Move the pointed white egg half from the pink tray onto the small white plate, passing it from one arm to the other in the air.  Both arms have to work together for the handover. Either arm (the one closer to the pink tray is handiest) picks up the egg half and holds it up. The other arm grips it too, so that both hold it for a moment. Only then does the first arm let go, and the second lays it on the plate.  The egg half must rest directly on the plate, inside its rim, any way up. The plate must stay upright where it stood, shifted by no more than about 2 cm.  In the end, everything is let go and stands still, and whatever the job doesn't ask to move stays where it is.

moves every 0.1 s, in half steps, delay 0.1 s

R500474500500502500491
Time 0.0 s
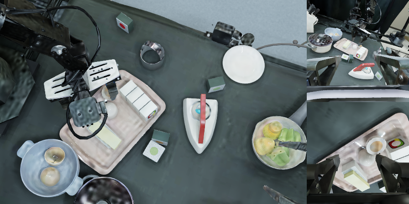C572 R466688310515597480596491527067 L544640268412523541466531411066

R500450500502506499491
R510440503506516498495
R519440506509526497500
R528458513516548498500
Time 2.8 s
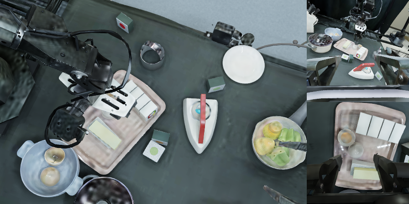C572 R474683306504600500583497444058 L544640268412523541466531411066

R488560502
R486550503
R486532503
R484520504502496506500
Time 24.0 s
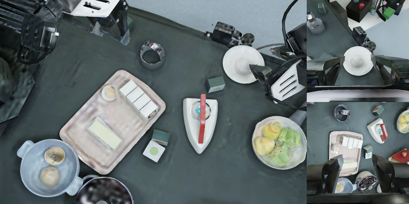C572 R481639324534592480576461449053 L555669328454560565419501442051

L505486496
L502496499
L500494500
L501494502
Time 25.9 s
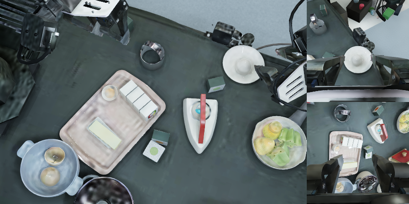C572 R481639324534592480576461449053 L556667327454560565419501442051

done
